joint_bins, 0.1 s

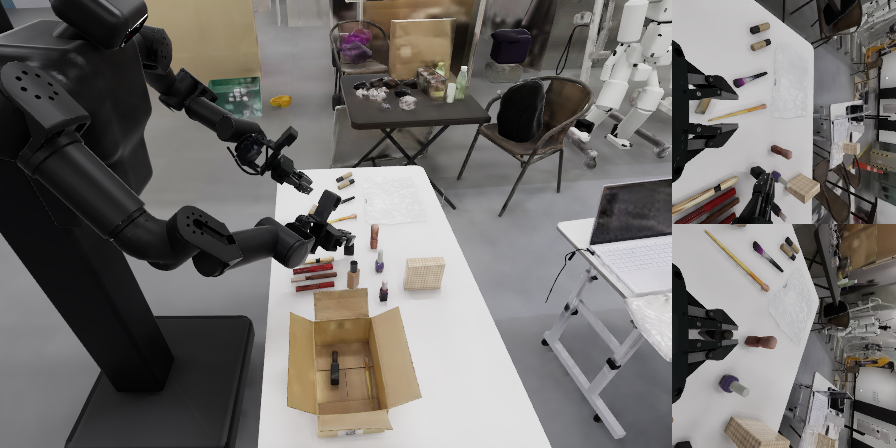R joints -46 -15 84 -63 -57 5 -13, 533 66 86, 65 53 -54, 64 -77 1, 13. L joints 8 50 -27 -122 64 22 48, 406 239 152, 76 3 -65, 5 -100 2, 34. Camera 492 -793 860, 0 77 -64, 100 -1 0

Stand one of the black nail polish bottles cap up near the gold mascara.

129 130 128 131 129 126 129 0 128 135 135 129 141 134 127 81
